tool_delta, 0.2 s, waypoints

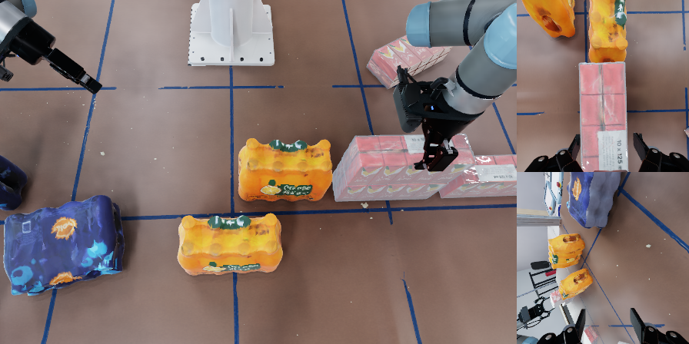R -331 606 479, 72 64 -28, -45 73 52, 73. L 355 593 337, 0 100 0, -4 0 100, 88. Camera 791, 4 90 42, 100 -5 0

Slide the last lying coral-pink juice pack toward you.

R445477561496495439471 L515566465505497523499
